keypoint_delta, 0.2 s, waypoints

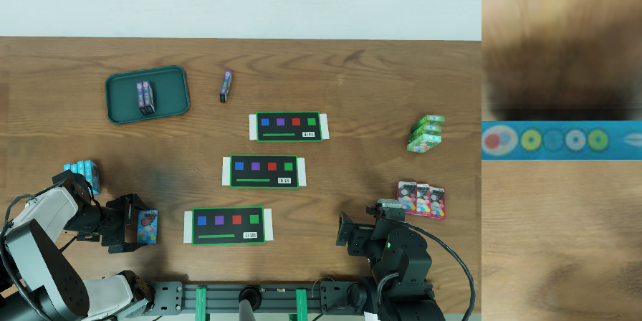R 287 697 110, 4 64 77, 100 0 -6, 90. L -236 773 98, 48 88 0, -5 3 100, 82. Camera 799, 1 94 33, 100 -1 0

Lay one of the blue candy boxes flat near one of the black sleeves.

R500500500 L502497501499500498495504506
